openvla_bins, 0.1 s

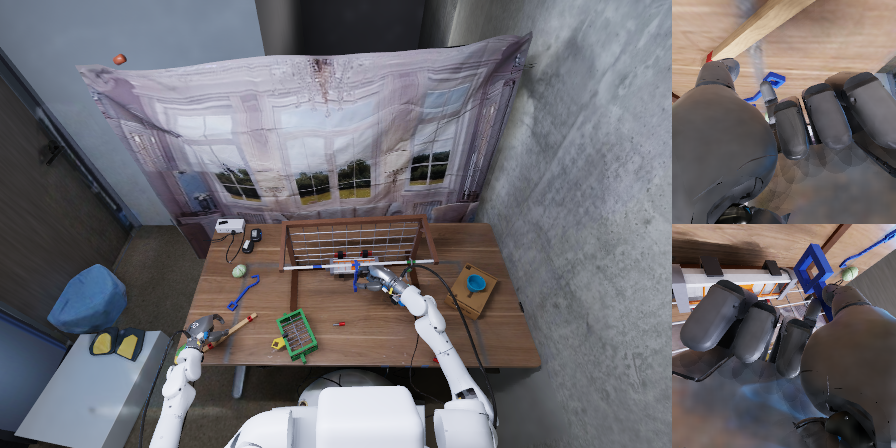R 79 229 1274, -69 47 54, 1 76 -65, 7, tips -43 -158 226, -45 -173 228, -17 -147 130, 6 -146 128, 25 -145 122. L -452 418 1311, 23 47 85, -63 -60 50, 30, tips -79 146 218, -79 185 219, -37 148 124, -17 150 124, 3 154 118. Camera 1346, -3 -63 -77

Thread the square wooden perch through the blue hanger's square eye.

128 128 128 128 128 128 0 128 128 128 128 128 128 128 128 128 128 128 128 128 128 128 129 129 129 128 128 128 86 128 128 128 128 128 128 128 128 128 128 128 128 128 128 128
